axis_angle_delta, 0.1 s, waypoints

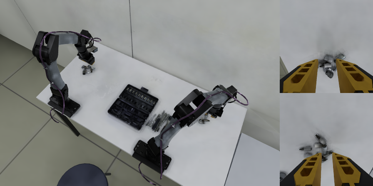R 367 -486 46, 7 -3 -100, -1 -100 3, 21. L 320 370 44, 12 -1 -99, -1 -100 1, 37. Camera -239 -376 1035, 45 27 -85, 51 -86 0

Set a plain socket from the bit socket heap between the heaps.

right position: 0.0 0.2 -0.2; rotation: -0.39 -0.91 -0.17 0.5; gripper: 2.1
left position: 0.2 0.0 0.4; rotation: 0.95 0.24 0.21 1.6; gripper: 3.6
